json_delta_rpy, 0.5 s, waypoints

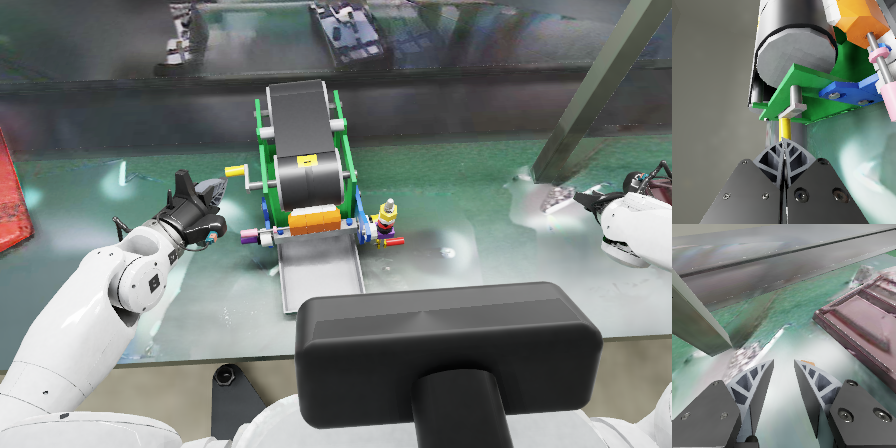R 486 -525 69, 61 -37 -70, -51 -86 1, 26. L 512 228 176, 85 -42 -33, -37 -3 -93, 0. Camera 11 48 872, 50 -3 -87, -5 -100 0

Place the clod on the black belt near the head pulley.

{"right": {"position": {"x": -29.8, "y": -15.2, "z": -29.3}, "rotation": {"roll": 3.8, "pitch": 5.4, "yaw": -14.2}, "grip": 0.30}, "left": {"rotation": {"roll": 0.0, "pitch": 0.1, "yaw": -0.1}}}
